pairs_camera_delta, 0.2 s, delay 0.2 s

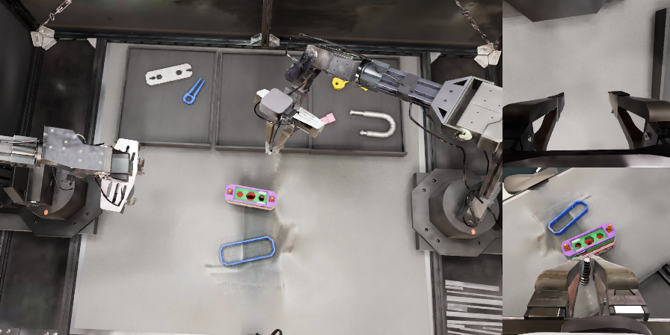R 44 -37 933, -37 81 45, -83 -51 24, 5. L -257 41 975, 1 23 97, 18 -96 22, 49. Camera 1061, 0 -23 -97

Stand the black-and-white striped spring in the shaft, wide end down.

R: position x=-13 y=+59 z=-17 rotation rx=-6.1 ry=-10.8 rz=-3.3 grip=-5 | L: position x=+0 y=+0 z=+0 grip=+1
